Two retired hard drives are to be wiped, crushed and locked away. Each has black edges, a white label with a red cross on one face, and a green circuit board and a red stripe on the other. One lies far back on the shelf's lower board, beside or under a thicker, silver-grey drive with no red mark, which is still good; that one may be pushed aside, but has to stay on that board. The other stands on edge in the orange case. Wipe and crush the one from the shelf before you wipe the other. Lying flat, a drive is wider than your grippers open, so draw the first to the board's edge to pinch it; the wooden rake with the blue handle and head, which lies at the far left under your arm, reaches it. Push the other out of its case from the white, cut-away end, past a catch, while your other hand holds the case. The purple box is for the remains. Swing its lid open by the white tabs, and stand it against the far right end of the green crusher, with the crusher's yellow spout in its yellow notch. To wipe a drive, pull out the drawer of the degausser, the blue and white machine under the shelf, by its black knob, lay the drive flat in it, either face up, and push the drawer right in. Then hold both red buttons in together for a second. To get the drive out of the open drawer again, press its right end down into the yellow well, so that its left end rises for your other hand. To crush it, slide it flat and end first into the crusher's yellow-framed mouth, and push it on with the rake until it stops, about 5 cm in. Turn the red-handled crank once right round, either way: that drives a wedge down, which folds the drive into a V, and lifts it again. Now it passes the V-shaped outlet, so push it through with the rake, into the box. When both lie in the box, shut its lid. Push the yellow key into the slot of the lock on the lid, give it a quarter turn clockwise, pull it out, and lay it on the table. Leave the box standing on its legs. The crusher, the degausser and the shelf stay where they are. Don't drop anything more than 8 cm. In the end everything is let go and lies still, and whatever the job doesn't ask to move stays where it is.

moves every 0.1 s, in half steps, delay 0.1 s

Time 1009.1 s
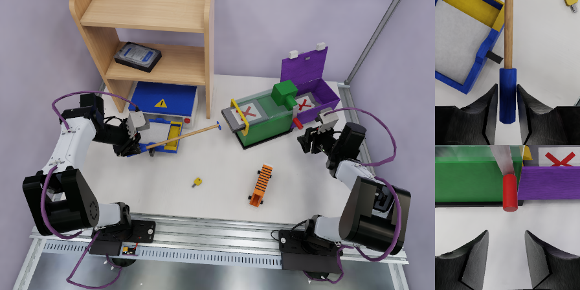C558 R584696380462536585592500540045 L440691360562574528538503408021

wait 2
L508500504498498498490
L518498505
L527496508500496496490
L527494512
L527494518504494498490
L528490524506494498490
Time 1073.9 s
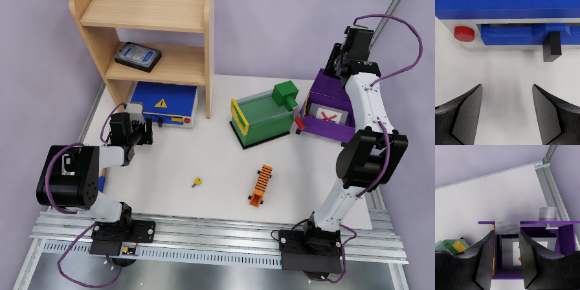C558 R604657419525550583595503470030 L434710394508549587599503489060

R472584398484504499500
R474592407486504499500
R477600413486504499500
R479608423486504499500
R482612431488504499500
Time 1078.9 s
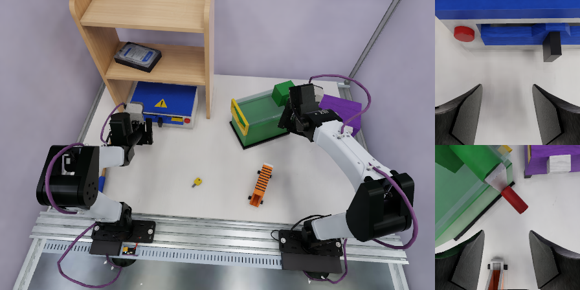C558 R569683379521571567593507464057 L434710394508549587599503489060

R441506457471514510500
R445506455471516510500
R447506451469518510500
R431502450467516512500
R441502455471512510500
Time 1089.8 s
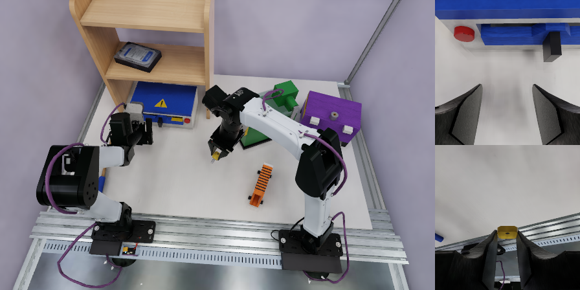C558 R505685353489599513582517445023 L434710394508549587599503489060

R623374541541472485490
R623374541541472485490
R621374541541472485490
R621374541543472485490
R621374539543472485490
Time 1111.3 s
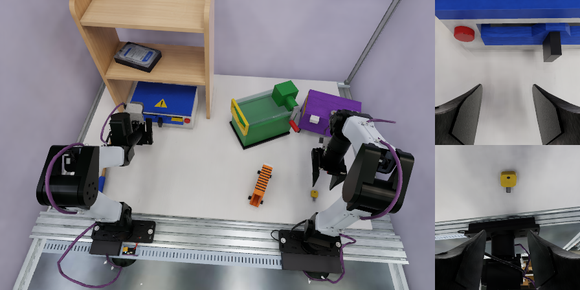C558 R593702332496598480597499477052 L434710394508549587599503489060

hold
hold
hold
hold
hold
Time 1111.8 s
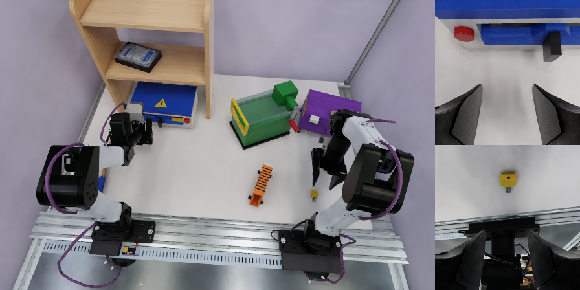C558 R593702332496598480597499477052 L434710394508549587599503489060

hold
hold
hold
hold
hold
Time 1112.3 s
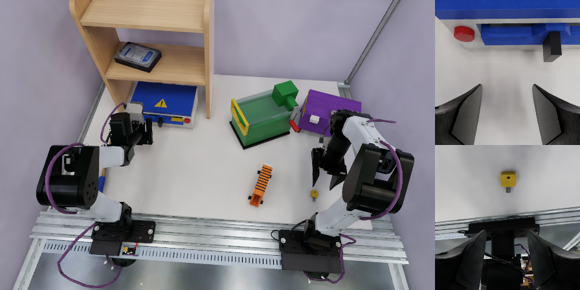C558 R593702332496598480597499477052 L434710394508549587599503489060

hold
hold
hold
hold
hold
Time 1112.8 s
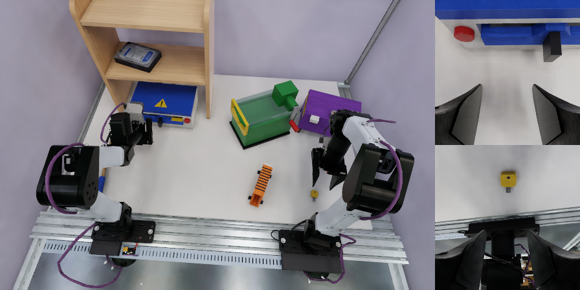C558 R593702332496598480597499477052 L434710394508549587599503489060

done
